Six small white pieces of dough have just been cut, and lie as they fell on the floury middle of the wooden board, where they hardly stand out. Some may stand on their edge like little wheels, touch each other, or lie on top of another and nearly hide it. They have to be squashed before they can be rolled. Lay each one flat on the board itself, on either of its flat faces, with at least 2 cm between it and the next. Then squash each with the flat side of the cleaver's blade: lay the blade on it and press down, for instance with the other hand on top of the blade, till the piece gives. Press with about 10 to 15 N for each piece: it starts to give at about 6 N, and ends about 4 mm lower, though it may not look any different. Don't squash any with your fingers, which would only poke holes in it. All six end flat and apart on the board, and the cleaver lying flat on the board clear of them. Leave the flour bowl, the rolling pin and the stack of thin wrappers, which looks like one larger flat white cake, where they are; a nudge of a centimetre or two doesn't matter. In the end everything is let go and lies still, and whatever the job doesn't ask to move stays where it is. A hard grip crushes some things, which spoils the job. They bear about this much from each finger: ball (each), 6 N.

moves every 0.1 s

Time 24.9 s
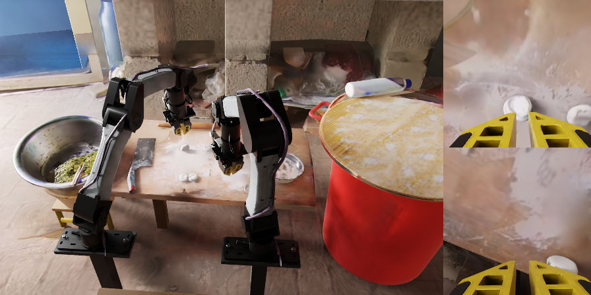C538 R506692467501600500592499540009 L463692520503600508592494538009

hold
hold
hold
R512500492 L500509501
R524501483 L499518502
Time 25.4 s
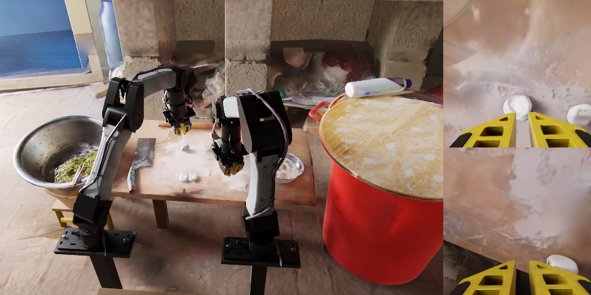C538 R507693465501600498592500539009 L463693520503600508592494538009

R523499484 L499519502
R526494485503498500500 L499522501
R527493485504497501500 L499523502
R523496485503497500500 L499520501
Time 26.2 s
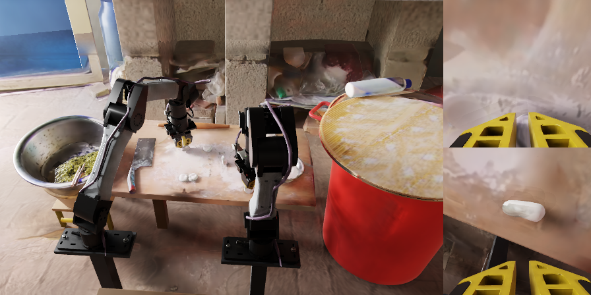C538 R523696453501600496593500537009 L463704516502600504592497538009

R501518506504496500500 L510492487504500498500
R498518512504497500500 L510488485504500498500
R495512520504498500500 L509487484504500498500
R492506525504498500500 L509488484504500498500
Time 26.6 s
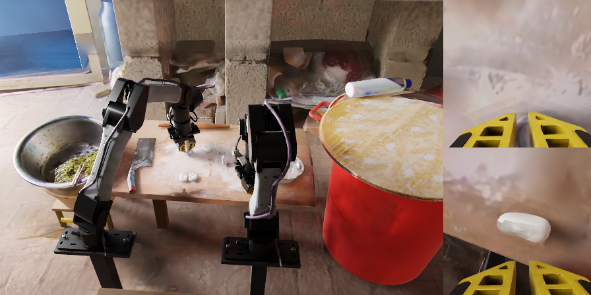C538 R523702454501600495592500539009 L466705511502600505593496537009

R489501530504498500500 L507480485504499499500
R488496536506499500500 L507472486504499499500
R488493538506501501500 L505466483503500499500
R488492535505501501500 L502464477
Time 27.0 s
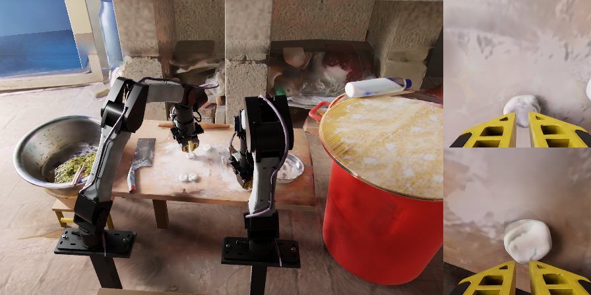C538 R520702462502600496591500541009 L470700506503600506593495537009

R489481532504502501500 L497472466501502501500
R488472529504502501500 L494481457499504502500
R491473520503502500500 L493488465499503502500
R489479522500507500500 L494491466500503502500
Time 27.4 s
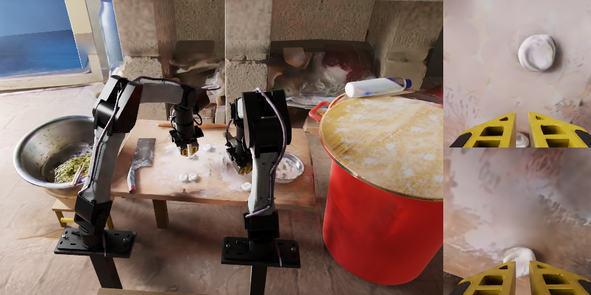C538 R517696472501600502592498540009 L470696494501600503594498533009

R488485526498512500500 L494492465500504501500
R489488525498512500500 L495491470501503501500
R488490529500516500500 L498489471502504500500
R488492528500517500500 L498489474502503499500
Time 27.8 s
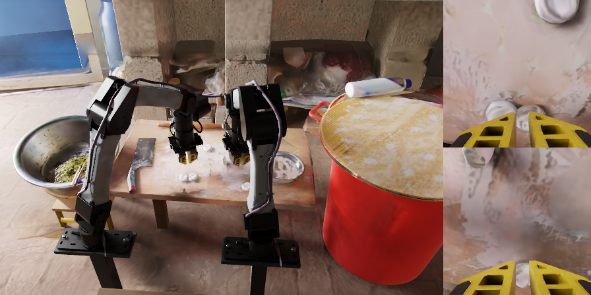C538 R513693481501600499596499529009 L469696483499600500596501528009

R487495531500518500500 L495492472501503500500
R491496522501513500500 L496492482
R492495518500512500500 L497492485
R493494516500511500500 L497493486502501499500
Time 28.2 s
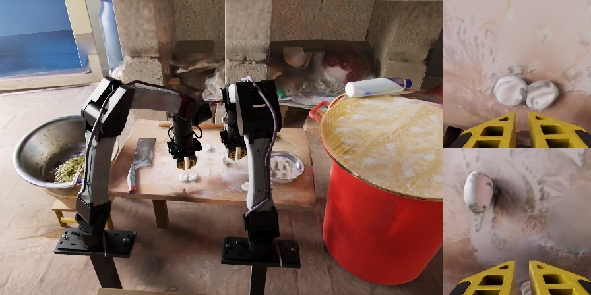C538 R511693488502600499599499516009 L469696477498600499597502526009

R492494519501510500500 L497493485
R492496516501509500500 L498492487502502499500
R493496512501508500500 L497493489
R494496512501507501500 L497493491
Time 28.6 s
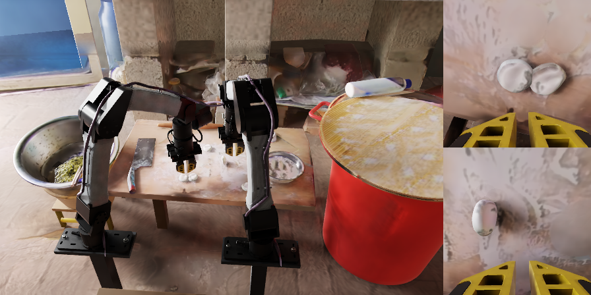C538 R509693492502600499600499508009 L469695472498600499597503524009

R494496512501506501500 L496494491501500499500
R494496513501505501500 L497493491
R494496512501505500500 L497494491501501499500
R495496509501504500500 L497494492
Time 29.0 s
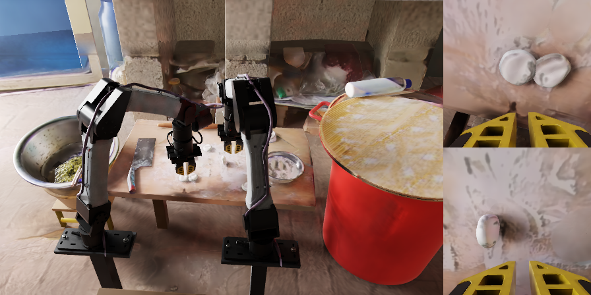C538 R509693495502600499600499504009 L469695471497600498597503523009

R495496506 L497493494
R496496504 L496493496
R496496504 L496493497
R496496504 L496494497
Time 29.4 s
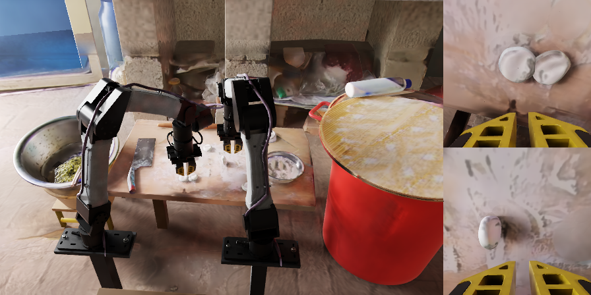C538 R508693495502600498600498502009 L469695470497600498597503523009

R496496505 L496494497
R497497504 L497494498
R499498502 L499496499
hold
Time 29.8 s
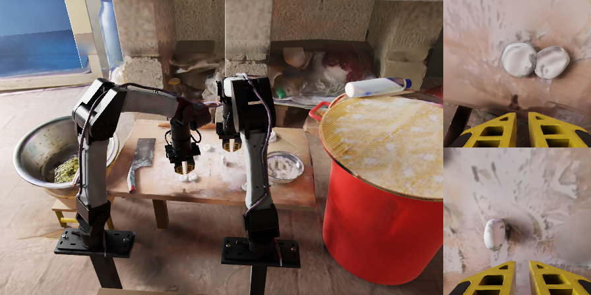C538 R507692496501600500600499501009 L468693469499600500597501523009

L499502499
hold
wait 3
R501513501500498500500 L500506501500501500500
R502526502500496500500 L499512501500503500500
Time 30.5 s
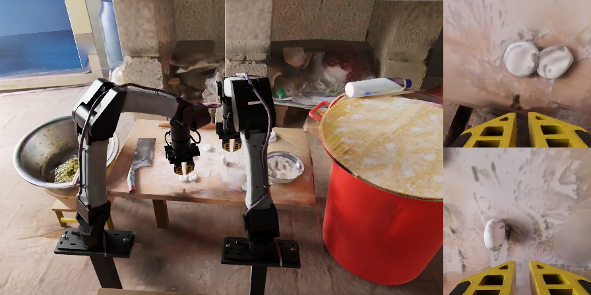C538 R507693496501600500600499501009 L468694469498600499597502523009

R497530502500495500491 L499518501501504500500
R493530500499495500491 L500520502501505500500
R485519500500496501500 L502521504501506499500
R478510500501496501500 L503522505501506499500
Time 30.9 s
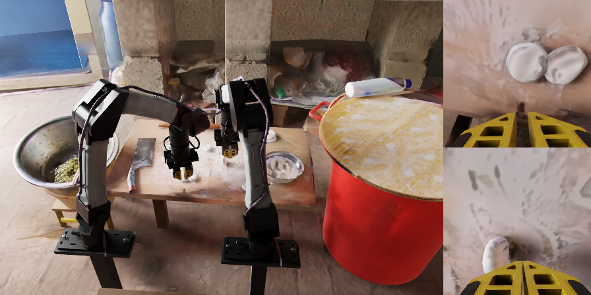C538 R505700497502600498600498505000 L467699468499600500598501520009

R475505498 L502523507501504500500
R474504497 L501523508
R482495499 L500517514500500500500
R489485502 L499512518500498500500
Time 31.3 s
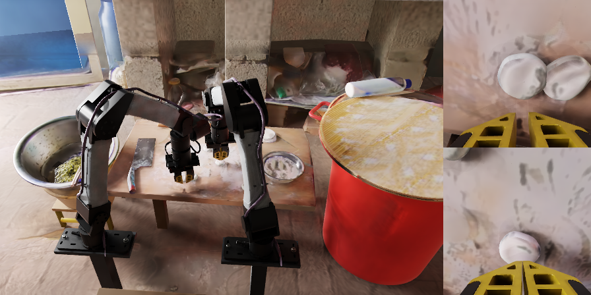C538 R498700496502600498600498508000 L467703469499600500598501518009

R502473500502504501500 L498509522500493500500
R511466495503505500500 L499505526500489500500
R517466487504508500500 L501503528501486500500
R520463484508511500500 L500502527500483500500
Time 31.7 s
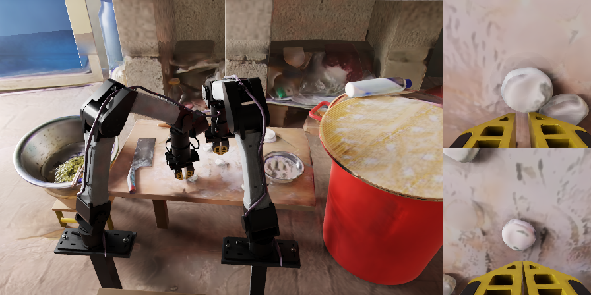C538 R499693495501600501600499504000 L467704476499600500596501528009

R521467481510514500500 L496503524500486501500
R522474479509515499500 L492504523499488501500
R521478482510515499500 L491502521499491501500
R521479485511516498500 L491500521499493501500
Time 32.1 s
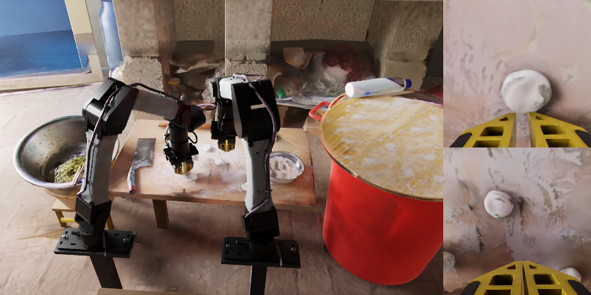C538 R504685488502600507600499490000 L465704482500600501592500539009

R513479486512516498500 L493489515499495501500
R505478488513515497500 L495479508499497502500
R494480488513514496500 L482478502502501503509
R486482488513514496500 L468479499505504504509
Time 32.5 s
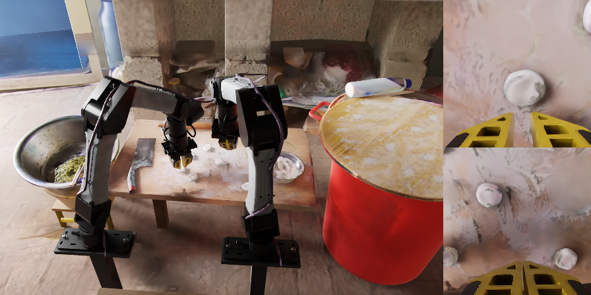C538 R504679483505599516597498478000 L463699484500600501591500541014

R488487491511511497500 L466483499506504504506
R492489493510512497500 L460487501508506505513
R494489494510512496500 L458492502510509505513
R492487492511512496500 L453496501511510505507
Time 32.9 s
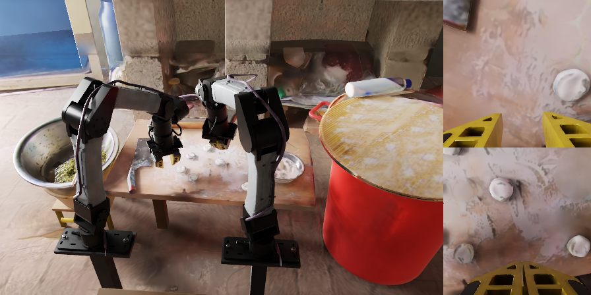C538 R499677481509597521595497470000 L453696481497600506593500537029

R489486490511511496500 L452493505514511505513
R491485489511512496500 L455492509516512505513
R494486491510512496500 L459492510515512505507
R499488494508511497500 L470494512512510504500
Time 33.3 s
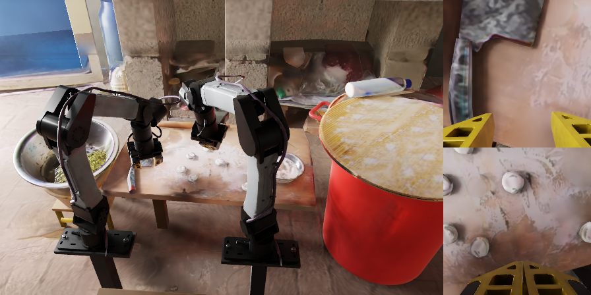C538 R492674477514595527593497462000 L436694479495598518596500529042

R500487496508510497500 L475495512510509504512
R501486498509509497500 L478496511509508503512
R498485498509507498500 L478496508509507503507
R499486499508506498500 L480495508509506503500
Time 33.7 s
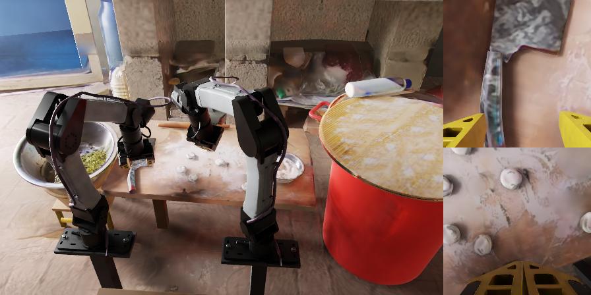C538 R490673475518594529590496457000 L429693479494597524597500524054

R501486500508505498500 L484495509508506503500
R502487501507505498500 L487496510507505503500
R502488501507504499500 L488497510506504503500
R502488501507504499500 L488497509506504503500
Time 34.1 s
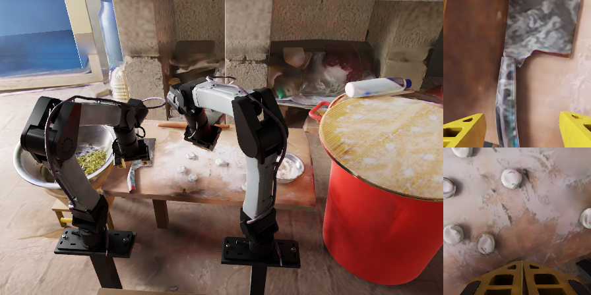C538 R489672474519593531589497454000 L426693479494596527598500520054

R502489501507503499500 L487496508506503502500
R501489501506503498500 L488496508506503502500
R502489502506503499500 L491496508505502502500
R503489503506502499500 L495497509504502502500
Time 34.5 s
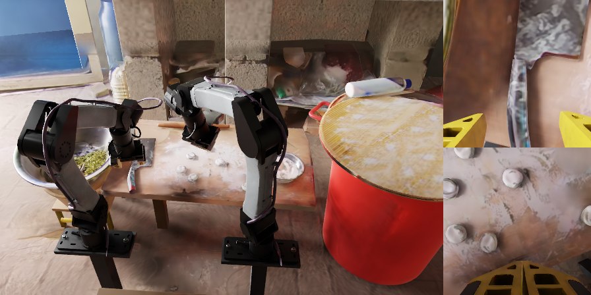C538 R488671473520593532588497452000 L423692479494595530598501518054

R505492503505502499500 L497498508503502501500
R505492503505501498500 L496498508503501501500
R505492503504501498500 L497498508503501501500
R505492503504501499500 L497498508503500501500
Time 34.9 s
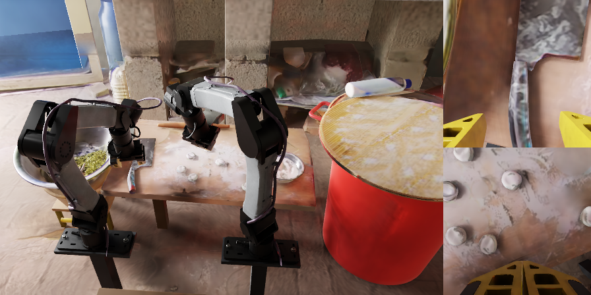C538 R488671474521592532587497451000 L423692479494595530599501517054

R504493502504501499500 L498498507503500501500
R502494502503500500500 L498498505
R501495501 L499499503
R500498501 L499500502
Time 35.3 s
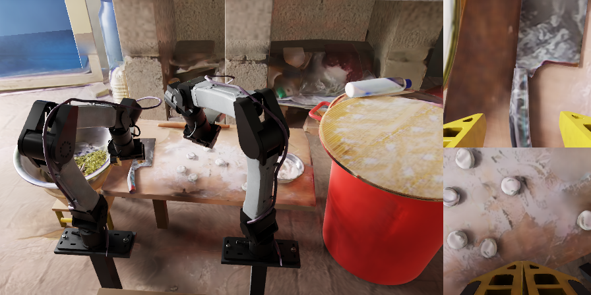C538 R489669474522591535587498451000 L423692481493594533599501517054

R500499500
hold
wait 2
R490511500496506504514 L500505500
R481521500493512507506 L500510500
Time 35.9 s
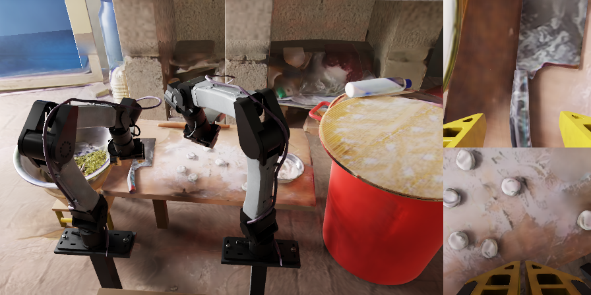C538 R489669474521591535586499449006 L423692481493594533599501517054

R473531500489517511500 L500515500
R468540497485520512500 L499518499
R467542495484521514505 L500517501
R465540495485522515505 L500516502
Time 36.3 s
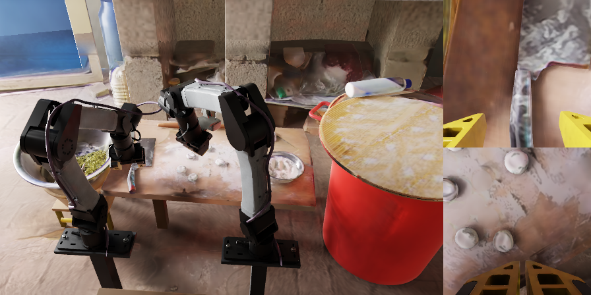C538 R481679475518596521575500434004 L422697481493594532598502517054

R464539494485523516505 L501515502
R464538494485523516500 L500514502
R466539494485522515500 L500512501
R468539495486520514500 L501511501
